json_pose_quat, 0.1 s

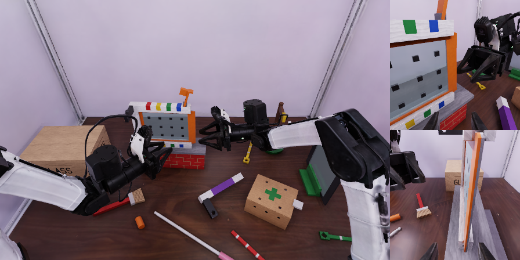R 405 -31 170, 3 99 -16, 100 -3 5, 43. L 323 85 194, 72 -69 -2, -69 -72 0, 34. Camera -158 -20 663, 77 2 -64, 2 -100 -1
{"right": {"position": [0.405, -0.031, 0.170], "rotation": [0.439, -0.535, -0.543, -0.475], "gripper": 0.043}, "left": {"position": [0.323, 0.085, 0.194], "rotation": [0.260, 0.662, -0.267, 0.650], "gripper": 0.034}}

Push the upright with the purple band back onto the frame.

{"right": {"position": [0.377, -0.048, 0.145], "rotation": [0.347, -0.563, -0.618, -0.424]}}
